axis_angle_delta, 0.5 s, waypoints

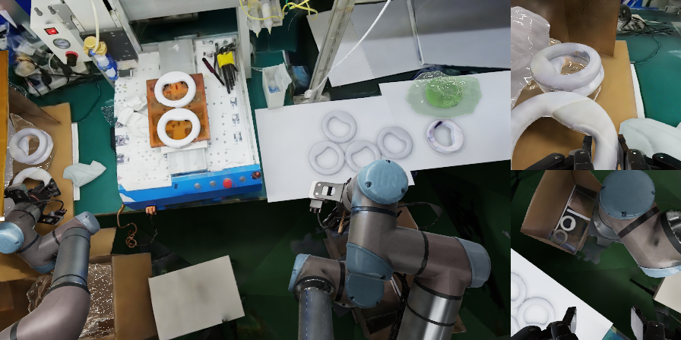R 212 -313 372, 0 0 -100, -24 97 0, 60. L 800 439 67, 68 -19 -71, -26 -97 1, 29. Camera 197 -60 1220, 24 -14 -96, -49 -87 0

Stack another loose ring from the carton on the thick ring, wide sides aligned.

right position: 0.0 0.0 0.0; gripper: 6.0
left position: -18.9 -9.6 10.0; rotation: -0.39 -0.73 -0.56 24.3; gripper: 0.0
